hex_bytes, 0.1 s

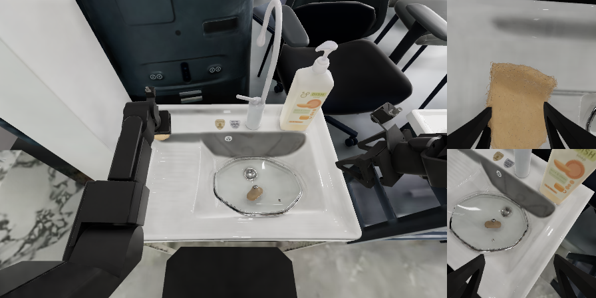R 287 389 214, -37 79 49, 79 -1 61, 79. L -217 544 401, -4 92 39, 100 1 8, 54. Base. Camera 568, 0 86 51, 100 0 0

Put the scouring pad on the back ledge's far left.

8008008008008008003538997E58707E681E804850800800800
